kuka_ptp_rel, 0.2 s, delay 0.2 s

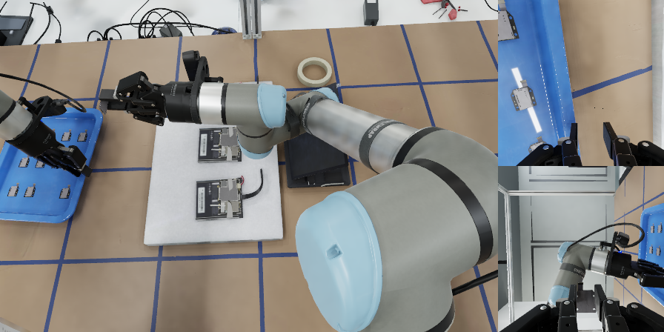R joints 113 -40 80 -220 -29 90, 554 262 300, 10 100 0, 0 0 -100, 24. L joints -62 -113 -103 -73 79 41, 522 439 59, -20 -32 -93, -18 -92 35, 34. Camera 188 -11 778, 42 4 -91, -2 -100 -5

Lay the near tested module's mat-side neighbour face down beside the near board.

R: GRIP(0.1)
L: PTP_REL {A1 -0.18, A2 0.43, A3 -1.18, A4 4.51, A5 2.01, A6 -2.41}
L: GRIP(34.4)
